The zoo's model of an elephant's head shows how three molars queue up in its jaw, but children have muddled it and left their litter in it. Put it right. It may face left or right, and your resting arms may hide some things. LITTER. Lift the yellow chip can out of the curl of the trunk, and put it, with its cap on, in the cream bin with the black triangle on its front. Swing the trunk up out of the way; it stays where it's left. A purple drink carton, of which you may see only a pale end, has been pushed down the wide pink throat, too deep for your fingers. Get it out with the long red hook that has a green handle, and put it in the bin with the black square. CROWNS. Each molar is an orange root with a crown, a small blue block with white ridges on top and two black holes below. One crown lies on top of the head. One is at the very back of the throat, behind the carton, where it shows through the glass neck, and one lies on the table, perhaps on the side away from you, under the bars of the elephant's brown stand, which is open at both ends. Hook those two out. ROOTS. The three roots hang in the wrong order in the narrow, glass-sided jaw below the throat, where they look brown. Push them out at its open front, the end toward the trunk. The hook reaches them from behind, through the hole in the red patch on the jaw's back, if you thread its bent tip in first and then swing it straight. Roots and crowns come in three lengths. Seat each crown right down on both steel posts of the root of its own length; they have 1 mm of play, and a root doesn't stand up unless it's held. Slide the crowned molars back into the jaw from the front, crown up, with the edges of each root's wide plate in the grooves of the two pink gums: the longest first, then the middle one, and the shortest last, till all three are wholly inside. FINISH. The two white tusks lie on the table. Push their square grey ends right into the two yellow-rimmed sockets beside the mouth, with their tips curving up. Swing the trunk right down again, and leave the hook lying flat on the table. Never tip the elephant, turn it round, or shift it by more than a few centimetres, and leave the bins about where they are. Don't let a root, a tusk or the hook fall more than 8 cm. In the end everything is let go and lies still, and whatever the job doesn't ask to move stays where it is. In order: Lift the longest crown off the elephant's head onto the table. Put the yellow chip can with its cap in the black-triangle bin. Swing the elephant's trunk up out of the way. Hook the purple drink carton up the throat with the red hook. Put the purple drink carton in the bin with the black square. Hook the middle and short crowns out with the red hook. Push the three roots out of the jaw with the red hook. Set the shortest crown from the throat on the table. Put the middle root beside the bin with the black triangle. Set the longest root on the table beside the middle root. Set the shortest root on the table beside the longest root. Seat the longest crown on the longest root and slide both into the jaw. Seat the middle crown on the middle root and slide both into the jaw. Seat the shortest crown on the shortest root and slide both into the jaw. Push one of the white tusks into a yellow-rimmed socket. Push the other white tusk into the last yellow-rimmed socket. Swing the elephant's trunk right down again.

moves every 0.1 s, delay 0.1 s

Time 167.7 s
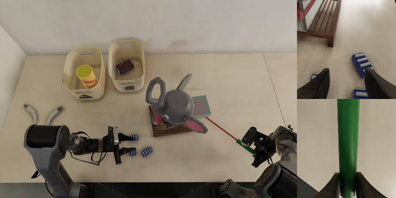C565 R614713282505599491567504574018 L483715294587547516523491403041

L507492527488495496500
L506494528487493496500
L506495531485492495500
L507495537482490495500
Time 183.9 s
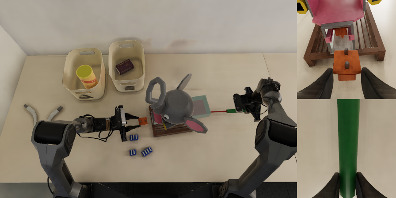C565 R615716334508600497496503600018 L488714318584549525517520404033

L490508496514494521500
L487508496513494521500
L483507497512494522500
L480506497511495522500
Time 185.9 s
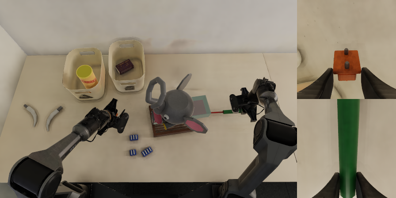C565 R611718334507600496495505600018 L455708324497591541455535418033

R495496505 L473507521491505516500
R496496505 L474507520492505515500
R496496505503499500490 L470508520491505515500
R496496504 L468510520491504515500
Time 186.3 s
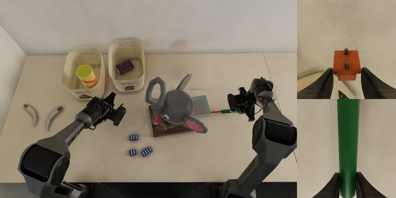C565 R609718334507600496494505600018 L448709332487592536446524419033

R496496504 L467510519491504515500
R497495504 L477508512493503511500
R497495505 L482511507494502509500
R497495505 L485514505494501507500
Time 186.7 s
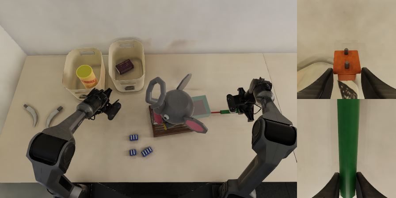C565 R608718334507600495494505600018 L440712338477592531440512421033

R497495505 L486516505494500506500
R497495505 L487515504495500506500
R497495505 L489512503496500505500
R498495505 L492508502497500504500
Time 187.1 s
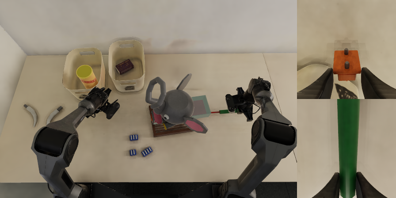C565 R607718334507600495493505600018 L436716340473592528438506422033

R498495504 L495508501498500503500
R498495504 L497509501
R497495505 L497510501
R497495505503499500490 L498512499
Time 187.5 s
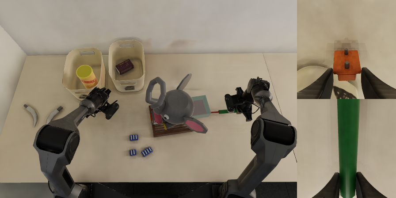C565 R606718334507600495493505600018 L435718340471592527437503422033

R497495505 L498511499
R498495505 L498509498498498501500
R499495505 L497507497497499501500
R500495504 L497505497497499501500
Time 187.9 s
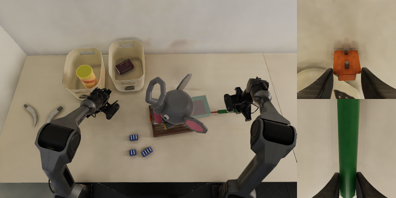C565 R605718335507600495492505600018 L435720341471592528437504422033

R500495504 L498505497497499501500
R500495504 L498505497498499501500
R500496504 L499503498
R500498503 L500502499
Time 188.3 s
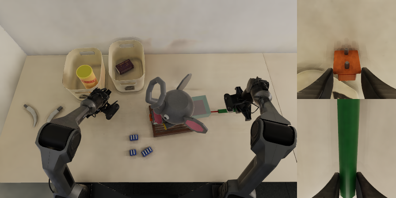C565 R605717335507600497492504600018 L435721340471592527437503422033

R500499502 L500502499
L499502499
L499502499
hold
L500501499499499501520
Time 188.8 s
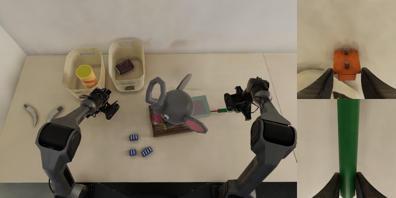C565 R605717336507600498492503600018 L435721340471592527438503422033

L500501499499499501520
L499500499499500500511
L500496501
L500496502
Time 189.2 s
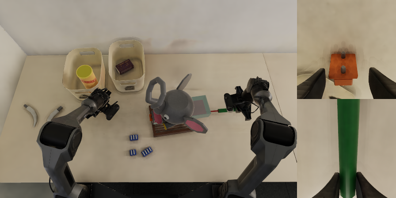C565 R605717336507600498492503600018 L434722340470592525438501421052

L501496502
L508483497502500498494
L514471493504500496494
L525480485506499493500
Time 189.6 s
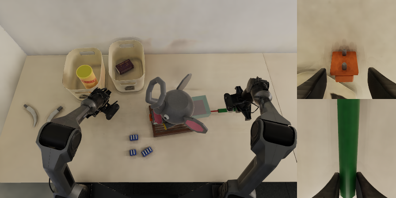C565 R605717336507600498492503600018 L435720340471592526438503421048

L533496479507499490500
L538510475507498487500
L540513476509497483500
L541511477511496481500
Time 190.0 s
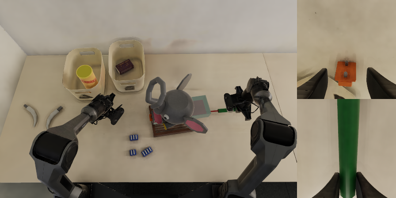C565 R605717336507600498492503600018 L444718333479592532440513421046

L531507484509496485500
L529505486509495483500
L528504487509495481500
L530504487509494478500
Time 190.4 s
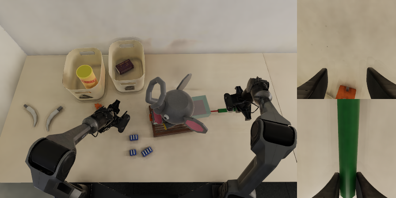C565 R605717336507600498492503600018 L454721327493591540448531420046

L531503488508493477500
L530500490507493476500
L529498492506494475500
L528496494504494474500
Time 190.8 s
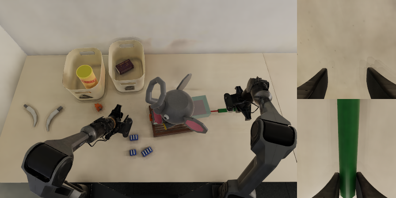C565 R605717336507600498492503600018 L463722323510587547464548420046

L528494496503494474500
L527492497501494474500
L526491497499496474500
L526492497497497474500
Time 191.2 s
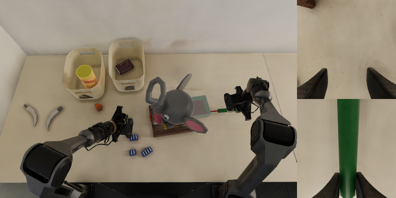C565 R605717336507600498492503600018 L473720322532579552486558420046

L526492497495497473500
L525494496493498474500
L524494496491498474500
L524494496490499475500
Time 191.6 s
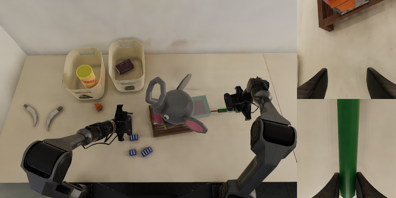C565 R605717336507600498492503600018 L479717323549572550503556417046

L524493497489500475500
L523491498489502475500
L522490499488503476500
L521490499487504477500
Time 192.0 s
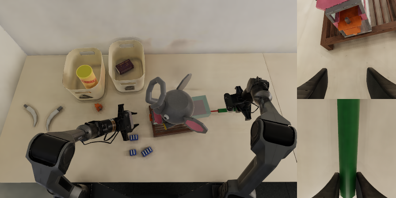C565 R605717336507600498492503600018 L486715323565563543516544412046

L519491498486504479500
L514493497489503484500
L512495497489504485500
L511496497489505485500
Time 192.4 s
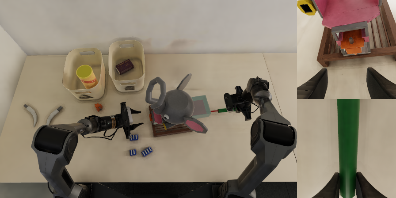C565 R605717336507600498492503600018 L491713323577554533520529406046

L510496497489505486500
L511496495487506485500
L511496495485507484500
L509496495488506487500
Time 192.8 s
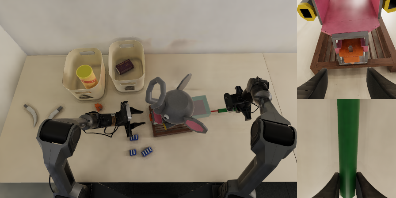C565 R605717336507600498492503600018 L494713323586546524519515403046

L505496495492504492500
L503497496496502495500
L502497497497501497500
L502498497498501497500
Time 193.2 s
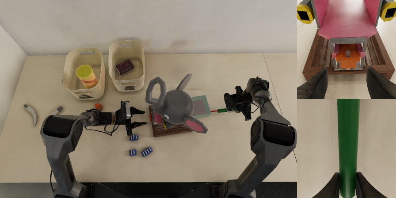C565 R605717336507600498492503600018 L495712322589542517516507402046

L501497497498501497500
L501498498
L501499499
hold
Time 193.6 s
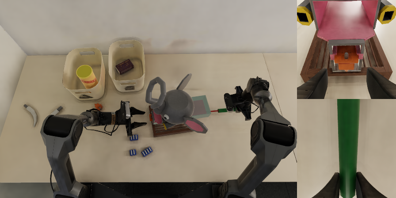C565 R605717336507600498492503600018 L495712322590540516516505401046

hold
hold
L506501501
L512501502499499499500
L516502503
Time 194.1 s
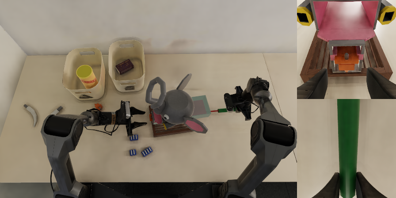C565 R605717336507600498492503600018 L496712322591539516515504401046

L518502504
L512502503
L506502503
L502502502
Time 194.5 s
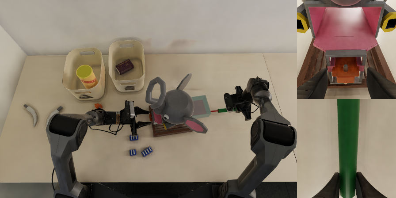C565 R605717336507600498492503600018 L501712322591538515515503401046

L501503502
L501503502500499501480
L501502502500499501480
L501502502500499501491
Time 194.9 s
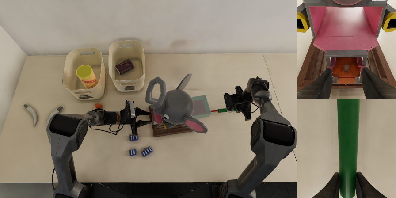C565 R605717336507600498492503600018 L501712323591538516516503401034

L501502501500499501494
L501502501500499501494
L500501501500500501494
L500501501500500501504
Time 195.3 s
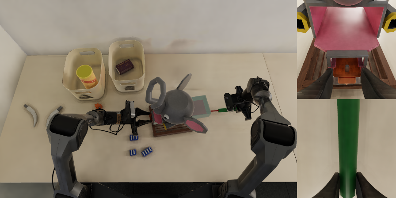C565 R605717336507600498492502600018 L501712323591538516516503401033

hold
L491502499
L483502498
L479501497
L481502496
L481502496
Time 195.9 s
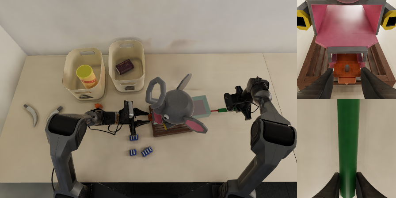C565 R605717336507600498492502600018 L499712322591538516516503401033

L482501496
L482501496
L483501497
L484500497
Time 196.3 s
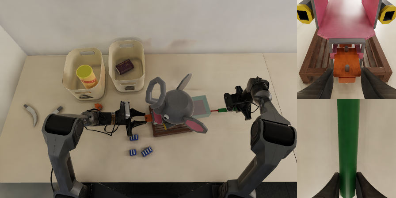C565 R605717336507600498492502600018 L495712322591538516516503401033

L485499497
L485498497
L488498497
L491497498
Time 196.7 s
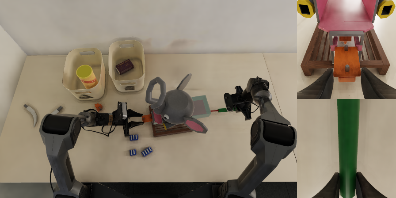C565 R605717336507600498492502600018 L492713321591539516516502401033

L495495498
L497495496
L497494496
L497494496
L498495496
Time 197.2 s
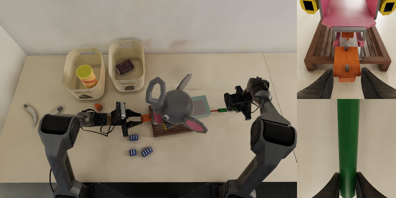C565 R605717336507600498492502600018 L490714322590540517517502402033

L500495497
L501496498
L501497499
hold
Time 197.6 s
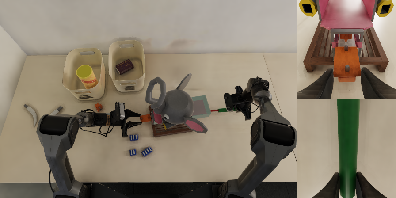C565 R605717336507600498492502600018 L490713321591539516516503401033

hold
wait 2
L494502497503497505500
L488504494506495509500
L488507494510492515500
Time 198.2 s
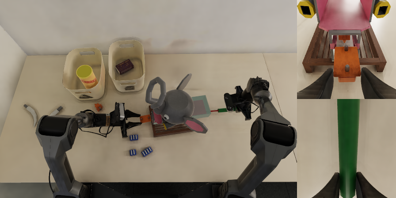C565 R605717336507600498492502600018 L489712320590540517517505401033

L490509496511491518500
L489510498512490520500
L489509497512491521500
L486508498511492522500
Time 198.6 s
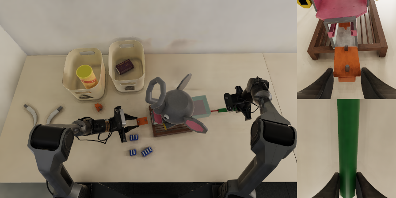C565 R605717336507600498492502600018 L486714317579553530522521405033

L484507498511492522500
L481505499510492522500
L479504499510493522500
L476502499508494523500
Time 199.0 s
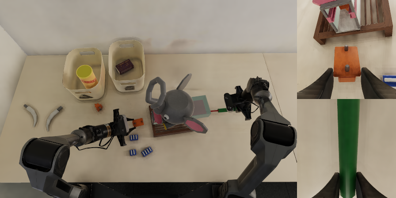C565 R605717336507600498492502600018 L481715316563564544522540411033

L475500499507494524500
R498500500 L474498499506494524500
R495499500 L474497499505495524500
R493499500 L475496499502496525500
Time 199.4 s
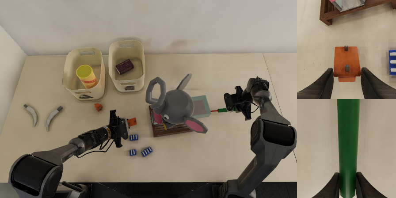C565 R605717336507600498492503600018 L474714316543573554514553417033

R491499500 L476495499500497525500
R491499500 L479492502498499525500
R491499500 L481490504496500525500
R491499501500499499490 L484491502493502524500
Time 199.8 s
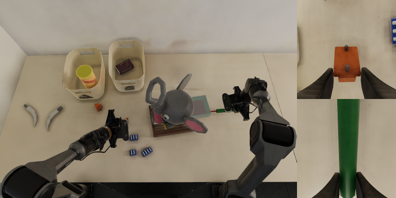C565 R602717335507600497492503600018 L465712317518582555497556417033

R492499501 L486492501490502523500
R492499501 L486494502489504522500
R492499501 L487497502487504522500
R493499501 L486502502485504522500
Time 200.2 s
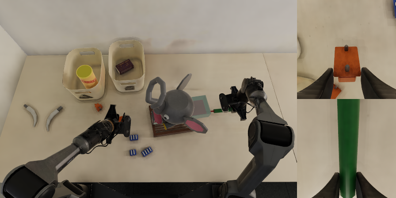C565 R599717335507600497492503600018 L461708318502587549483548414033

R493499501 L485504503484504522500
R493498501 L483506504484504522500
R493498501 L482507504484504521500
R493498501 L479508504483504521500
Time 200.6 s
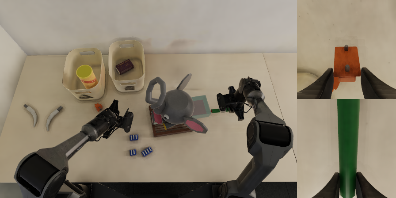C565 R597717335507600497492503600018 L457709321484592536469530410033

R493499501 L477508506483503521500
R494499501 L480512503486502517500
R495499501500499499490 L484515501490501513500
R496499501 L488515500493500509500
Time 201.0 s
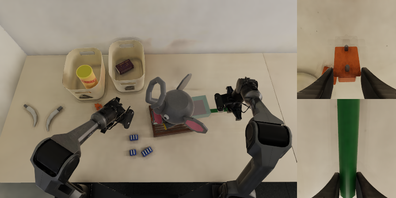C565 R594717335507600497492503600018 L452712323469592524461510408032

R497499501 L491513501494500507500
R499499501 L492508500495499505500
R499499501 L494507499497499504500
R498499500 L495508499497499504500
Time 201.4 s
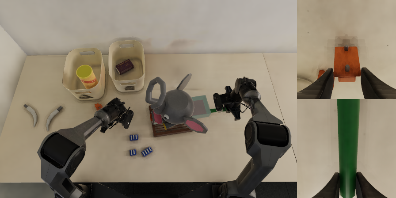C565 R593717336507600497491503600018 L450716323465591520461505408032

R497498500 L496510499498500504500
R497498501 L497511499498500503500
R498499501 L497509499
L497507497498499502500
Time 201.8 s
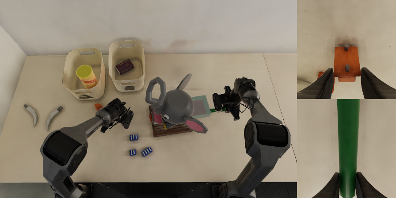C565 R592716336507600497491503600018 L450718324464591520460504408032

L496505496498499502500
L496504496498499503500
L496504496498499503500
L496504496497499503500
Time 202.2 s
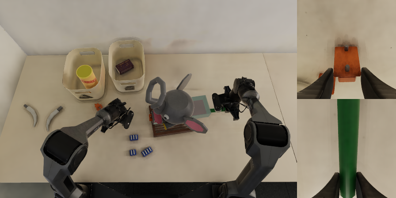C565 R592716336507600497491503600018 L450718324464591520460505408032

L496504496497499502500
L496504496498499502500
L497503496498499502500
L498503496498499502500
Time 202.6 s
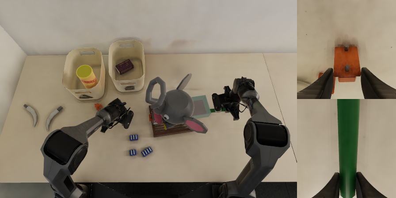C565 R592716336508600497491503600018 L449718324463591520460504408032

L498503497
L498503497
L499503497
L499503497
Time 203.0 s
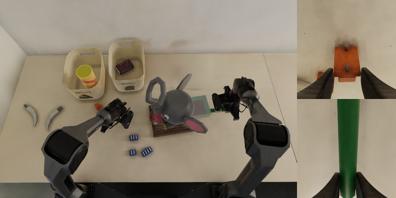C565 R592716336508600497491503600018 L449718324462590520460504408032

L499503497498499500520
L499503497498500500520
L500501498499500500511
L502497501
